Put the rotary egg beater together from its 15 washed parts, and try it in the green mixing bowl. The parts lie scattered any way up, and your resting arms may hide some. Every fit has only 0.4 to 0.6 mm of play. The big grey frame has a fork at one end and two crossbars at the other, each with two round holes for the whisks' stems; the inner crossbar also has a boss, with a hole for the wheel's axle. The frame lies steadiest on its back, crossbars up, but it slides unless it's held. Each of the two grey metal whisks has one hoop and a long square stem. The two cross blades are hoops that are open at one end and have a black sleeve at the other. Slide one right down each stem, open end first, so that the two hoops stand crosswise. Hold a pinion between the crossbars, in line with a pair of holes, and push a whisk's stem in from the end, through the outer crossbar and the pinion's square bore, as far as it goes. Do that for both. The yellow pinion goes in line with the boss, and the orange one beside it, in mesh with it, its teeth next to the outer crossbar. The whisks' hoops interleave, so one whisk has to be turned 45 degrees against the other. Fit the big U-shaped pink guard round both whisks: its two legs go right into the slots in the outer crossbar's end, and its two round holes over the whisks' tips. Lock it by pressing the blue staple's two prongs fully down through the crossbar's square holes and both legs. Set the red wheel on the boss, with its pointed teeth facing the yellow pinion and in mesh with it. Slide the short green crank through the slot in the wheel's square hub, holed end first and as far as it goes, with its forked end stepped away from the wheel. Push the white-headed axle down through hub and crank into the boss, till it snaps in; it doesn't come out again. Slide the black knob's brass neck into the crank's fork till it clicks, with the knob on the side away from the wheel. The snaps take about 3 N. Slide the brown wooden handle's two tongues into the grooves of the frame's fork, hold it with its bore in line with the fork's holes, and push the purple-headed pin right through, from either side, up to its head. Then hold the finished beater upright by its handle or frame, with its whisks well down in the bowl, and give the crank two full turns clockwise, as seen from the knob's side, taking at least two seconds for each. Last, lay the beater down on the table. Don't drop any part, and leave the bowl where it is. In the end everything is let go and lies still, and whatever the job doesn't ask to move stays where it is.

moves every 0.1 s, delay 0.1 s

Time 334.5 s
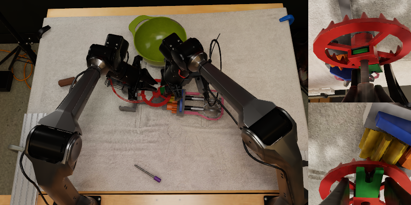C569 R492727348466594494520500402032 L486718349569572491513500599014

L501502500
hold
hold
hold
hold
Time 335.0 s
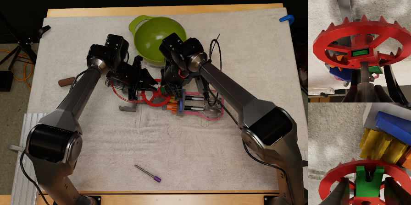C569 R492727348466594494520500402032 L486718349569572491513500599014

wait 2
L500500500499500499490
L500501501
L501500501
L500500501
L500498501
L500498501
L500498501
hold
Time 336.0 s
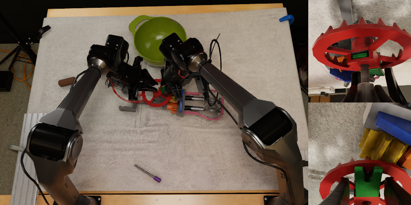C569 R492727348466594494520500402032 L486719349570571490513501599014

hold
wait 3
L500501499
L500502498500499500490
L499502498
L499502498
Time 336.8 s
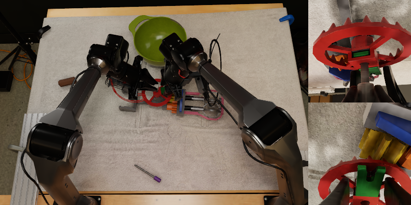C569 R492727348466594494520500402032 L486719349570571490513501599014

hold
hold
hold
hold
hold
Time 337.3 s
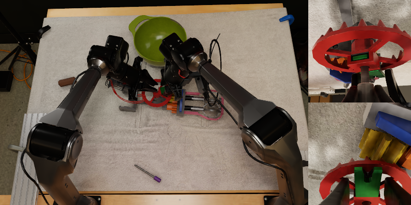C569 R492727348466594494520500402032 L486720349570571490513501599014

hold
hold
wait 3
L500503500
L500506501
L500508501
